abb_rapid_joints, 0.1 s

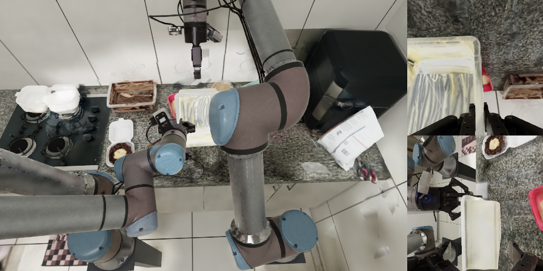R joints 103 -56 40 -39 -83 101, 495 -21 353, -59 -1 -80, 80 0 -59, 87. L joints 11 -110 144 -139 -37 -71, 399 56 220, 82 0 -58, 1 100 0, 13. Camera -102 -18 932, 52 -2 -85, -4 -100 0
T_ROB_R: MoveAbsJ [103.0,-55.7,40.2,-39.1,-82.6,100.9], vmax, fine, tool0;
T_ROB_R: g_MoveTo 86.8;
T_ROB_L: MoveAbsJ [11.0,-109.8,144.1,-139.0,-37.1,-71.1], vmax, fine, tool0;
T_ROB_L: g_MoveTo 13.0;

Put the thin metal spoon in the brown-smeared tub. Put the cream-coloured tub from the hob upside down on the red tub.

T_ROB_R: MoveAbsJ [103.7,-60.5,52.8,-46.6,-82.9,101.0], vmax, fine, tool0;
T_ROB_R: g_MoveTo 87.6;
T_ROB_L: MoveAbsJ [11.0,-109.8,144.1,-138.9,-37.2,-71.2], vmax, fine, tool0;
T_ROB_L: g_MoveTo 0.3;
